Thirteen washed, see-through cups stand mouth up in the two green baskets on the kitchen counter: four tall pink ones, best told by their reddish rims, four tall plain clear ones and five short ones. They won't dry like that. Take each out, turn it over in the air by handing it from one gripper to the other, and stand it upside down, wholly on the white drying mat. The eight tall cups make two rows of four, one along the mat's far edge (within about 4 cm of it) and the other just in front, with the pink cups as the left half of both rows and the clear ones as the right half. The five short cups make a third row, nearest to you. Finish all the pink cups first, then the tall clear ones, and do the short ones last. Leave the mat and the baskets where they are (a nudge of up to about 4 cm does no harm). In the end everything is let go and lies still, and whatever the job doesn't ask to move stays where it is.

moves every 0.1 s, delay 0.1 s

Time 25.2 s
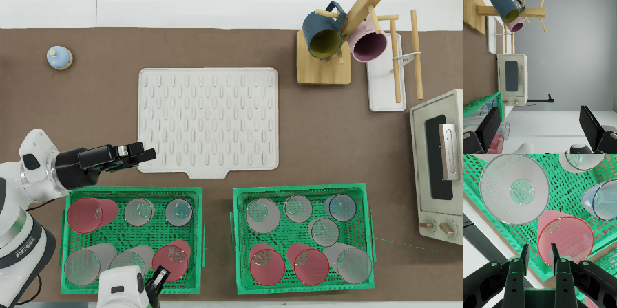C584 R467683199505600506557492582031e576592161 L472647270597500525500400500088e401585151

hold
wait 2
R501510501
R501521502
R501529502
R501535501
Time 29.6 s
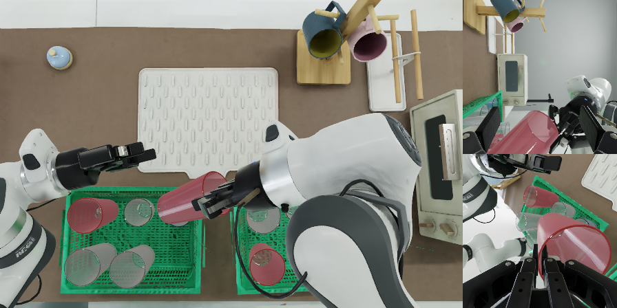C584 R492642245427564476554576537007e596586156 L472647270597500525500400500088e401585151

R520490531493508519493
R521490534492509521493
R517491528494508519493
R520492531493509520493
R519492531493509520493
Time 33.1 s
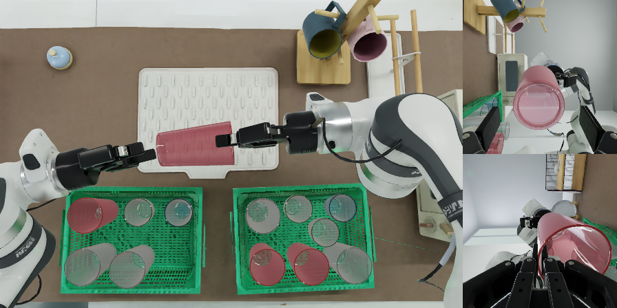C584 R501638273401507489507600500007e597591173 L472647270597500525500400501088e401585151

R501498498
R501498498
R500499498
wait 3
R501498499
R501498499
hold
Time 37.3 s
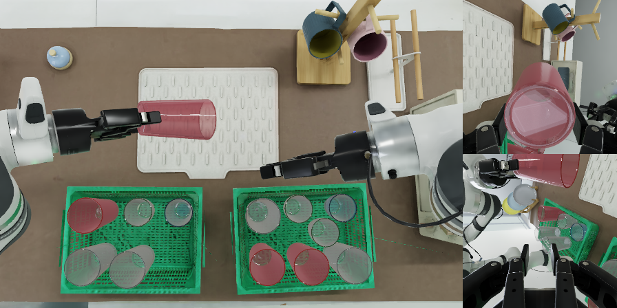C584 R521635258412545485543589517031e602585152 L472647285583551522551414505068e404586155

R505519469503497480500 L495510538499499516490
R504520467504498480500 L495510540500499516490
R505523465505497478500 L494514542500499517490
R505522469504498480500 L496513537500500515490
R504524467505498480500 L496516539499500515490
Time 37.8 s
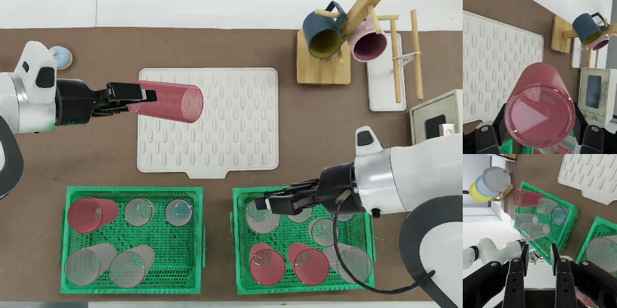C584 R521641245426565484561575525031e601584141 L466651296568570521571430507068e405589165

R505527466506498479500 L496520539499500517490
R507527469506498480500 L498520536499500515490
R506528468506498480500 L499523536498501515490
R507530467506498479500 L497526536498501516490
R507529469506498480500 L496527534498501516490
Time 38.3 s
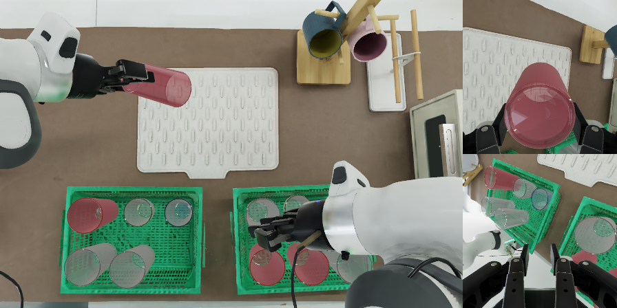C584 R520650232443581486574558533031e600585130 L461658308550584521585448508068e407594176

R507530468507498480500 L496529534498501517490
R507531468507498480500 L497532532497501518490
R508530470507498480500 L497531530497501517490
R507530470508497479500 L499533528498501518490
R507529470508497479500 L498534527498501519490
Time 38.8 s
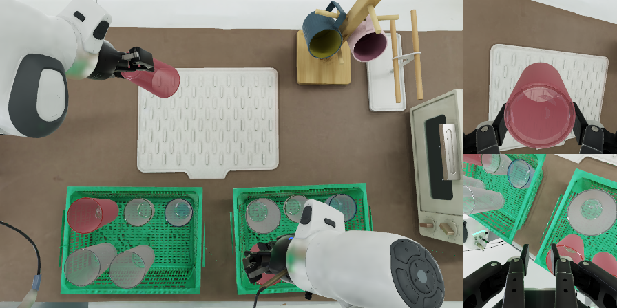C584 R519662218463592489583538540031e599587121 L456669318529594519595469510068e411602188

R507525474508497481500 L500531523498501517490
R507524476508497481500 L502531519498501517490
R507522479508497481500 L502530516498501516490
R506519483508498483500 L502527512498500514490
R505515487507498485500 L503524509499500510490
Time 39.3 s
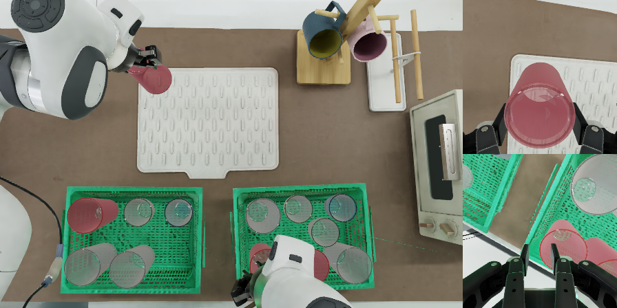C584 R519674206486599494587515547031e597589114 L454681324507598517599491510068e417612197

R505512491507498487500 L503521506499501507490
R505508494506499489500 L503518504499501505490
R504505497506499491500 L502514502499501504490
R504503500505499493500 L503513502
R503502501505499494500 L504512501
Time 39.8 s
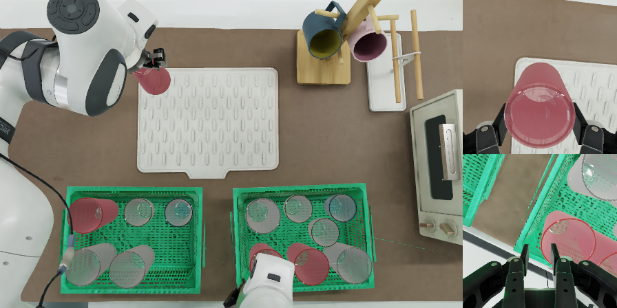C584 R520680201500600498587501549031e596590112 L454687326500599516599499510068e420616200

R503502502505499494500 L504513501
R503501503505499495500 L505512501
R502500504504500495500 L505512501
R502500505504500496500 L505512502
R502498506503500497500 L505510502
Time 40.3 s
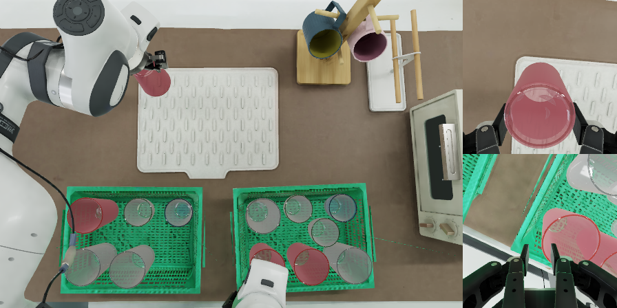C584 R520683199504600500586496550031e595590112 L454690326499599515599500510068e420617200

R501497507503500498500 L505509502
R501496508503500498500 L505507502
R501495508503500498500 L505506502
R501495508503500498500 L504506502
R501495508503500498500 L504506502
R501495508503500498500 L504506501
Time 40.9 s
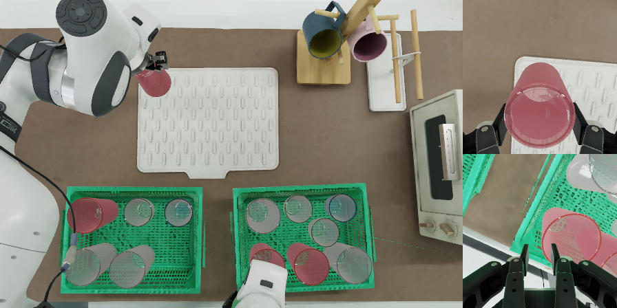C584 R520684199505600500586496550031e595590111 L454691326499599515600500510068e421618201

R500495508503500498500 L503505501
R500495508503500498500 L503505501
R499495506 L502504501
R499495505 L503504501
R498495504 L503504501
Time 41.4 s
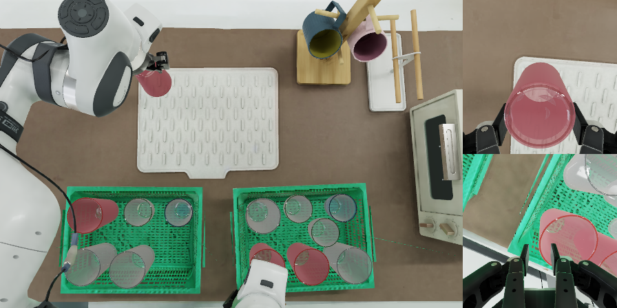C584 R521684200506600502586494550031e595590111 L454691326499599515600500510068e421618201

R498496503 L503504501
R497496502 L503504501
R497496502 L503504501
R497496502 L502504501
R497496502 L501503500
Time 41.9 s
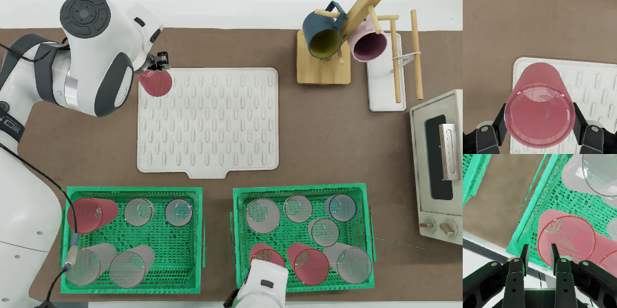C584 R521684200506600503586493550031e595590111 L455691326498599515600500509068e421618201

R497496502
R497496502
R497496501
R497497501
R498498501
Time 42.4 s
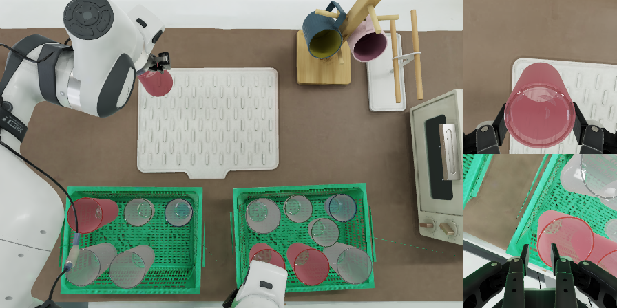C584 R521683200507600504586492550031e595590111 L455692326498599515600500509068e422618201

R498499500
hold
hold
hold
hold
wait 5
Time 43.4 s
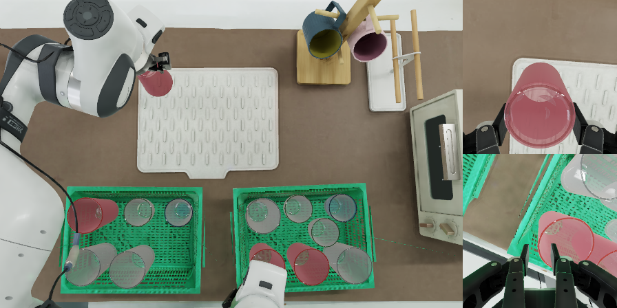C584 R521682201506600504586493550031e596590112 L455692326498599515600501509068e421618201

hold
hold
hold
hold
hold
hold
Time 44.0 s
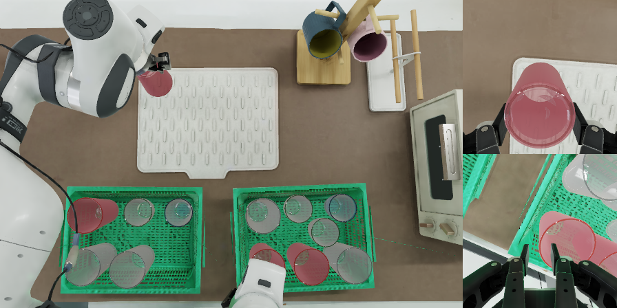C584 R520683200506600503586493550031e595589113 L455692326498599515600501509068e421618201

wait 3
R502510501 L502501496498500499490
R503520501 L503501491496500499490
R503529502 L503503491496500499490
R503536502 L503504491496500499490
R502534503 L504505493496500498490
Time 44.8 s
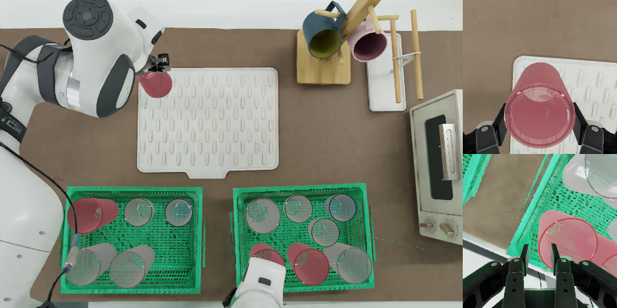C584 R521686200507600502586493550031e595589114 L454692326498599514600501509068e421618201

R501528503 L504505493497500498490
R501518503502500501468 L504505494497500498490
R500511503502500501468 L504504495497500498490
R501507503502500500471 L504502496498500498514
R501505503502500500488 L505500496498500498512
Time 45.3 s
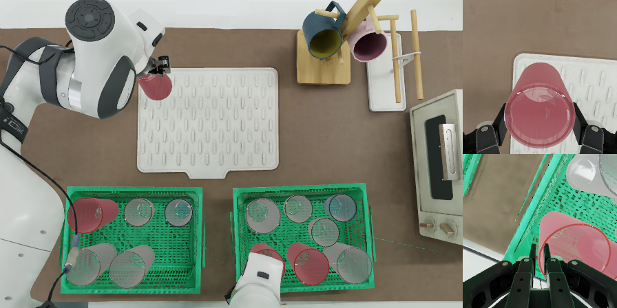C584 R521692200507600501586493550010e595588117 L454694325498599513600501509068e421618201

R500505502502500501493 L505499496498500498512
R500504502502500501493 L505499496498500498507
R500499502502500501493 L505495496498500498500
R500493502 L504492496498500498500
R500477502 L504481496497500498500
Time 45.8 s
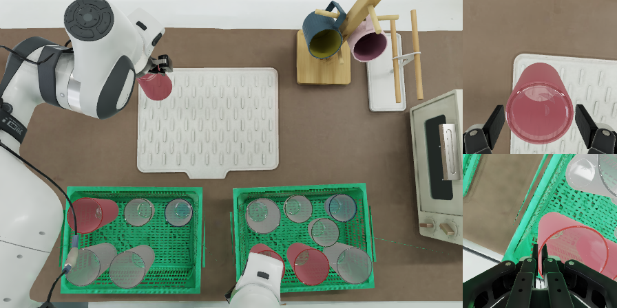C584 R521692200507600502586493550007e595588116 L454693325498599514600501509080e421617200

R501460502 L504471496497500498500
R502446502 L505463496497500497500
R502439501 L505459497498500496500
R502437501502499502493 L506459494499500491507
R502439501502499504493 L507460490499499485507
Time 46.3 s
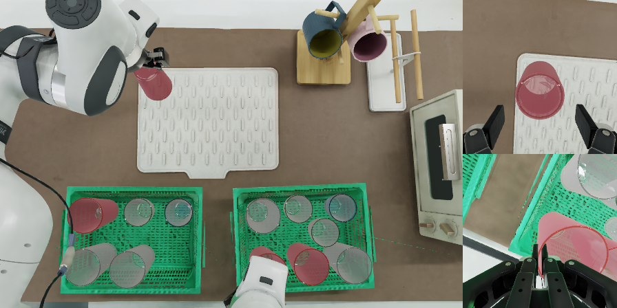C584 R521678201506600501587494549007e596589115 L454681324498599515600500510080e420615198

R500441507499501510493 L510461482499499478507
R498443512497502517493 L510461475500500474500
R494446521494502523493 L511462468502501471500
R489448527493502527493 L512463461503501470500
R485453534492503529493 L512466456503500470500
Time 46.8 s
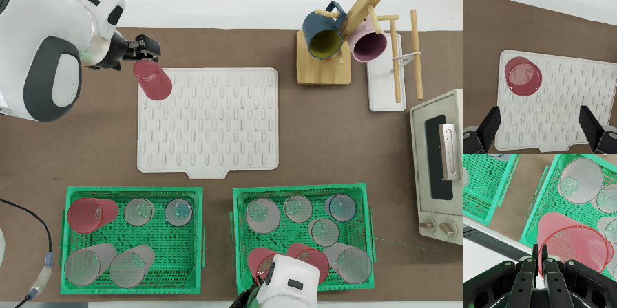C584 R521657207492600498589508544007e600589114 L457665320524595518596474512087e414605191

R480457539492503529493 L512469454503500471500
R477466542491502528493 L512474456504500472500
R475472545492502528493 L512478459504500473500
R477481538494501523493 L509485469504500479500
R478484541495502523493 L509487471504499479500
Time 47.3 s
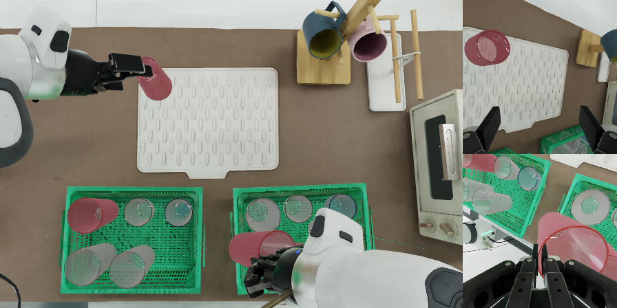C584 R518643220461592490585540535007e602586122 L461653306554581523581442512087e407592173

R477485543495502525493 L512486472505499477500
R480486535497502521493 L511488479505499481500
R482487539497503522493 L509489477505499480500
R480488543497504525493 L511487475506499477500
R483488535498503521493 L509487481505499481500
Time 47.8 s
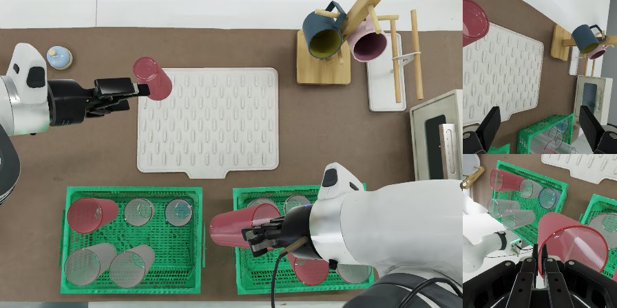C584 R513641233441579485574561527007e601585134 L464651296572564526564424511087e404588162

R484490540498503522493 L508489478506499481500
R482489545497504524493 L510487476506498478500
R484489538499504521493 L509487481506499481500
R485490543498505522493 L509487478506499480500
R483489547497505524493 L510483476507499477500
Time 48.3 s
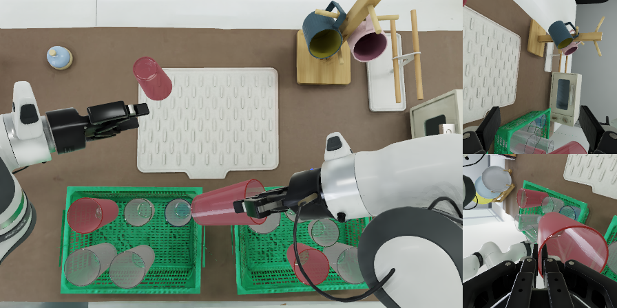C584 R510641245423562483559578518007e601584145 L467652287583546531545411510087e403586154

R486488538499505520493 L508482482506500480500
R487489542498505522493 L507483481506499480500
R486488541498505523493 L506480482507499480500
R488487535499505521493 L506479487507499482500
R491488533499504520493 L505479488507499484500
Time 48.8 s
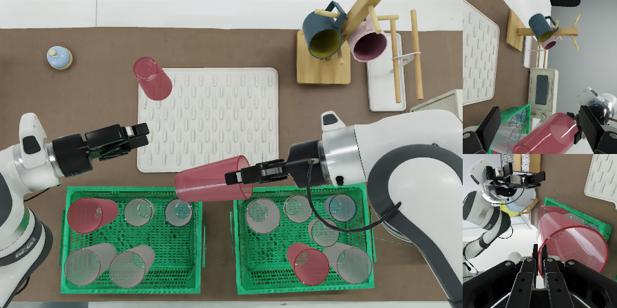C584 R505641257411542484541591509007e599586156 L469652279591526533525403508087e403585149

R492486530499504520493 L505478491507499485500
R493485528499504519493 L505477493507499486500
R495485524500504516493 L504478497506499488500
R495486522500504514493 L503477499506499489500
R496485519501504513493 L503476501506498490500
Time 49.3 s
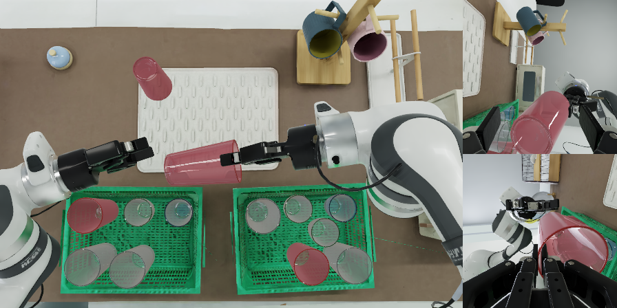C584 R503641265404526486526597503007e598588165 L471653273593514534513401507087e402585146

R496485518501504513493 L503476501507498490500
R497485518501504513493 L503477501507498491500
R498486516502503511493 L503477503506499492500
R499487516502503511493 L503477503506499492500
R499486517502503512493 L503476504506499492500
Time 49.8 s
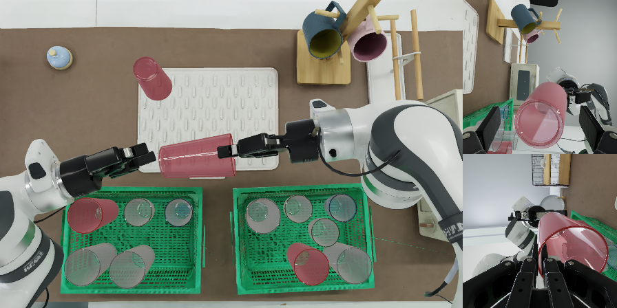C584 R501641268402517487517598499007e598590169 L471652271593509535508400506087e402585146

R499486515502504511493 L502477505506498492500
R500487514502503509493 L502477506506498493500
R500487512503503507493 L502477507506498494500
R500486511503503507493 L502476507506499494500
R500486510503503507493 L502476508506499494500
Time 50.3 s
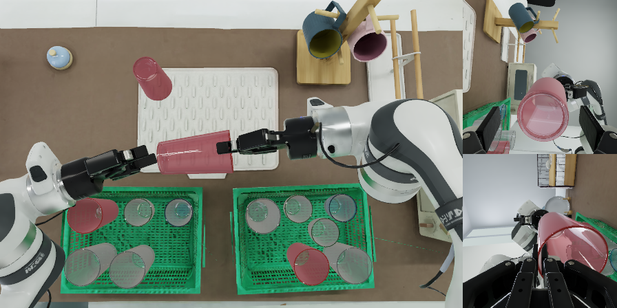C584 R501641270402513487513599498007e597591171 L471653270593507535505400506087e402585145

R501486509503503506493 L502476508506499494500
R501487509503503506493 L502477509506498495500
R501487509503503506493 L502477509506498495500
R501487509503503506493 L502477509506498495500
R501487509503503506493 L502478509506498495500
R501487509503503506493 L502478508506498495500
R501490508503503505493 L502478508506498495500
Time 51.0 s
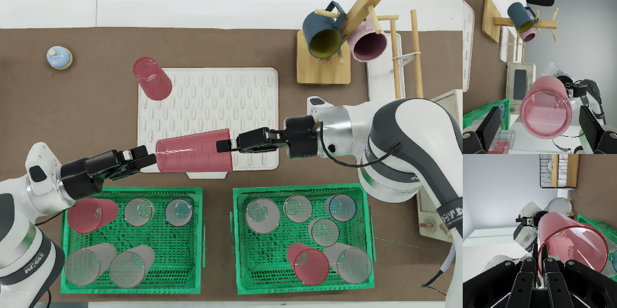C584 R501639271401511488511599498007e597591171 L471652269594506535505400506087e402585145

R500493505502502503493 L502478509506498495500
R499497502 L502477509506499495500
R498498500 L502477509506499495500
R498498500 L502477509506499495500
R498498500 L502477509506499495500
R498499500 L502477509506499495500
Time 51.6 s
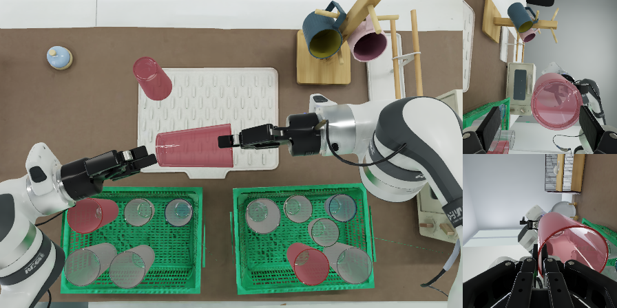C584 R502638272401508490508600500007e598591171 L471652269594506535504400505087e402585145

L502480509505499496500
L502486507503499497500
L502493505
L501498503
hold
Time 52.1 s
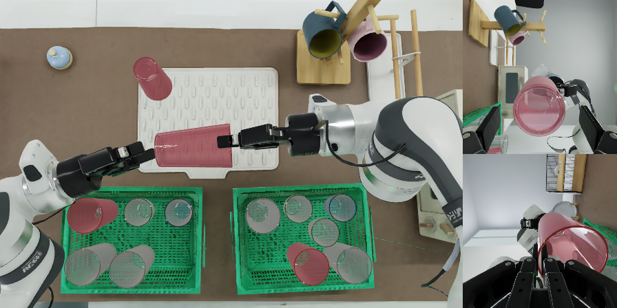C584 R501637272401507490507600500007e598591171 L472646271593500536500400501087e402585145

L500501502
L500501502
L501501501
L501501501
L501501501
L501502501
L500502501
L500502501
L500502501
L500502501
L510502503500501501500
L519502505500502501500
L527502507
L530504509
L526508510
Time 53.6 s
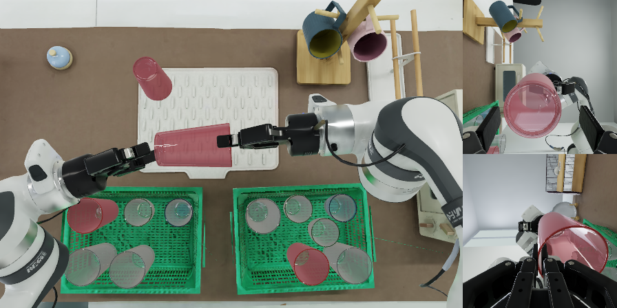C584 R501638272401507491507600500007e598591171 L476645271594499534499400500087e402585145

L521509510
L512509509499500502460
L505508509499500502460
L502507508499499502460
R500502498 L502503506500500501460
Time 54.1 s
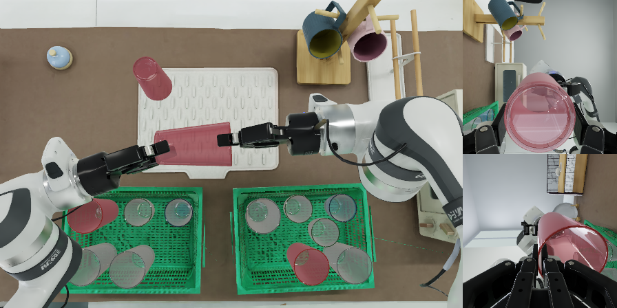C584 R501637273401507491507600500007e598591171 L481646271594500534500400500069e403585147

R499502497 L501503505500500501460
R499502497 L500503505500500501460
R500502497500499499525 L500503505500500501460
R501502497500499499525 L499503505
R505501498500499499525 L496503505
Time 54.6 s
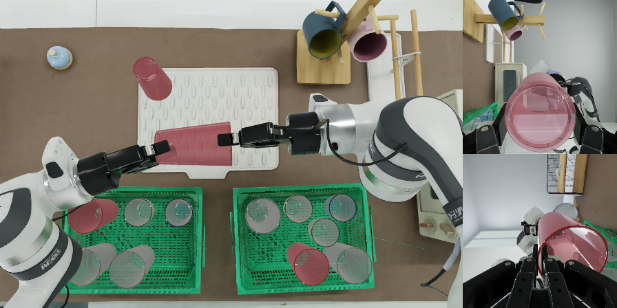C584 R501637273401507491507600500013e598591171 L481646272594500534500400500068e403585148

R509501498500499499512 L493503504
R524500500 L492503504
R538499500 L493503503
R549498498501498497500 L495503503500501507490
R554499495502497494500 L497504503500502512490
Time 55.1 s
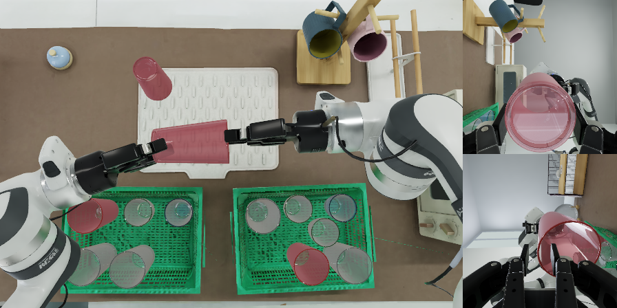C584 R506636275400506492506600500031e599590171 L480646272594500535500400500068e403585148

R550499487505494487500 L499504509500502520490
R545499479507492481500 L500502516499502525490
R536497468508491476500 L503499525499502528490
R530496460509491474500 L505497533499502529490
R525497453508492474500 L505498539499501528490
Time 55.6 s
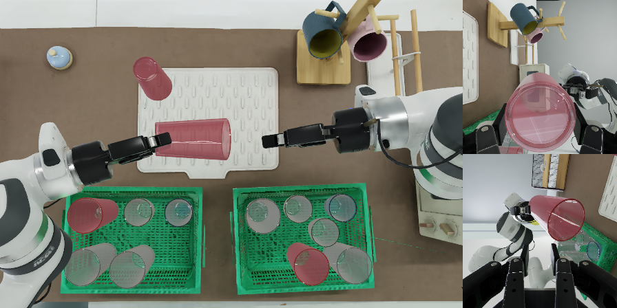C584 R522638271404523487522597510031e602589166 L480648276592523532525403499068e404585148

R523500449507493474500 L506502545499501527490
R518503457504495480500 L505506541499500521490
R517510455504496480500 L506511543499500520490
R518516453505496479500 L506514545499500522490
R516516460504497481500 L505512540499499519490
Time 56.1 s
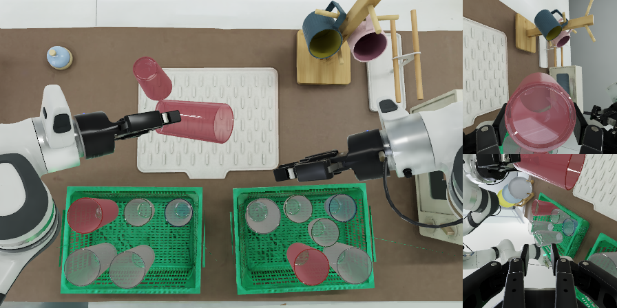C584 R528636257415549481544586524031e602585153 L481648286582550529553415497068e406586154

R516518458505498480500 L506511542500499519490
R518520456506498479500 L506514543500499520490
R517520460506499481500 L505513540500499518490
R518523459506499481500 L506516542500499518490
R520526458507498480500 L506520544501499519490
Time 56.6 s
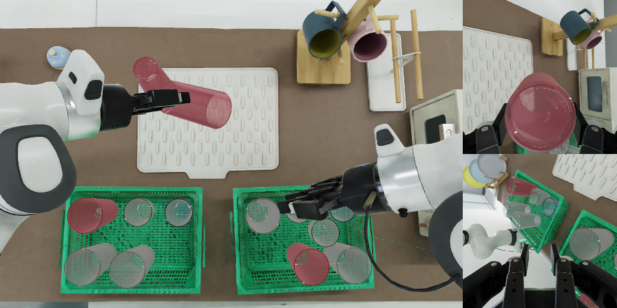C584 R531642243428567480559573535031e602584140 L482652297567569527572431496068e408589165

R520527461507499480500 L505520542501499518490
R520528460507499480500 L505523543501499518490
R520530460507499480500 L504526544501499518490
R521530461507499481500 L502526542501499518490
R522532461508499480500 L502528540500499519490
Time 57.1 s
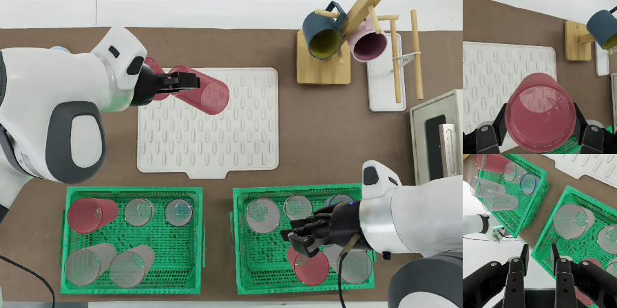C584 R535652230446582482570556545031e602585127 L484660308550582527586449494068e413596177

R523533460509498480500 L501530539500499520490
R522532461509498480500 L500530538500499519490
R523532461509498480500 L499531536501498520490
R524532462510499480500 L498532534501498521490
R523529466510499481500 L497530531502498520490
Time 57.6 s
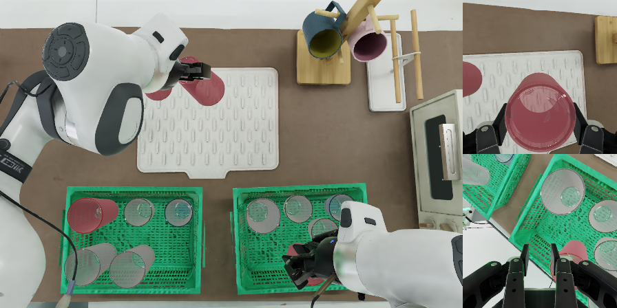C584 R539664216466593486576536555031e601589114 L486672317530592526595471492068e420605189

R524530467511498479500 L497530528502498520490
R523529469512498479500 L495530526502498520490
R521523476510499482500 L493524522502498517490
R520520480510499484500 L491522520502498513490
R520517485510500485500 L488520518502497509490
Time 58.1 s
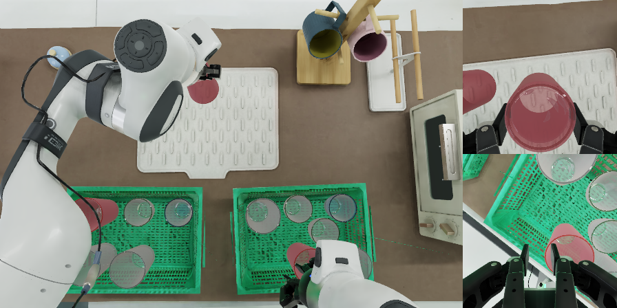C584 R542675204488599494577513562031e601594102 L487683321510596525599493489068e428615196

R519514489509500487500 L485517516502496507490
R517511492508501489500 L482514515502496506490
R515508494507501491500 L482511514502496505490
R514505497506501493500 L482509513503497504490
R513503498506502494500 L484508513503497503490
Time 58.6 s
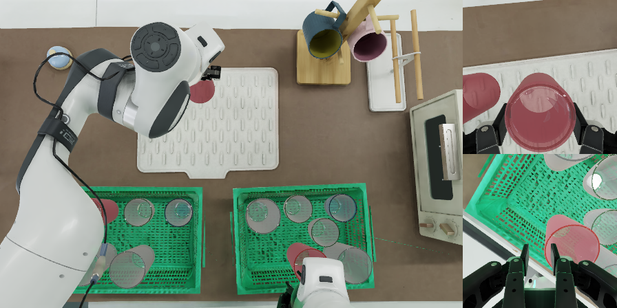C584 R544681200501600499575500566031e601597096 L485689323505597525599498489068e430619198

R513502500505502495500 L483507513503497503490
R512501501505502496500 L483508513503497502490
R512501501505502496500 L482508513503498502490
R511500501505503497500 L483507512503498502490
R511499502505503497500 L484506511503498502490
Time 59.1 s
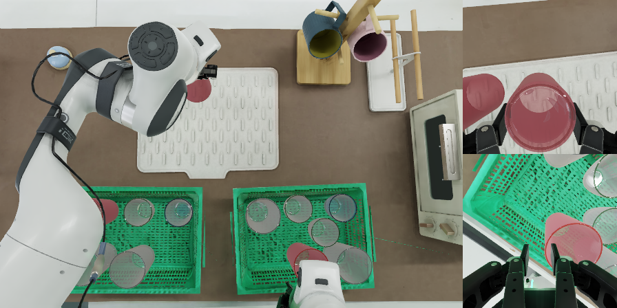C584 R545683199503600500575498566031e600598096 L483691324504597525600498491068e430620199

R511497502505503497500 L486505510503498502490
R511496502505503497500 L488504509503499502490
R511496502505502497500 L489503509503499502490
R511496502505502497500 L489503509503499502490
R511496502505502497500 L489503509502499502490
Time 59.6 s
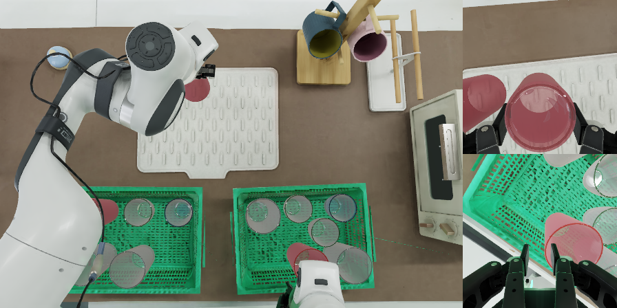C584 R545683199504600500575497566031e600598095 L482691325504597525600498491068e429620199

R511496502504503497500 L489503509502499502490
R511497502504503497500 L489503509502499502490
R509497501504502498500 L489503509502499502490
R507497501503502499500 L489503509502499502490
R507497501503502499500 L491503508502499502490
R507498501503502499500 L495502506
